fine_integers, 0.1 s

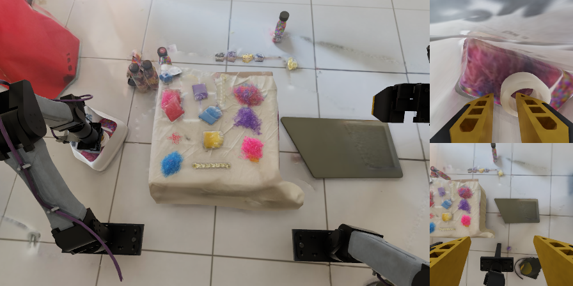R 270 -346 540, 45 3 -89, 3 -100 -3, 93. L 322 460 69, -2 7 -100, 100 0 -2, 30. Camera 47 6 962, 31 1 -95, 3 -100 0
27031,-34645,53977,-30272,-291,-7167,9300,32188,46008,6868,-21768,-21687,-572,2967

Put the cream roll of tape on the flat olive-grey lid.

27024,-34638,53997,-30269,-277,-7174,9300,32890,46447,7074,-21838,-21584,-915,2982
